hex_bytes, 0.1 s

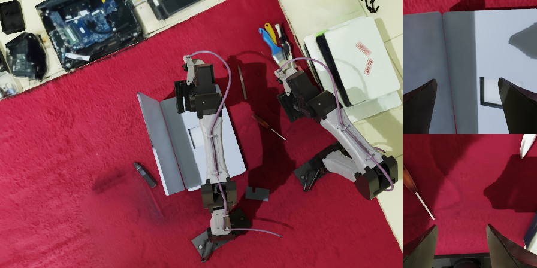R 296 1342 232, -15 96 25, 85 0 52, 53. L -65 1296 246, -40 86 31, 91 34 23, 67. Camera 1461, -1 99 11, 100 1 0

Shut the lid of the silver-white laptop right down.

7FD80E7FF7FB8028136457537787038D97D287211C
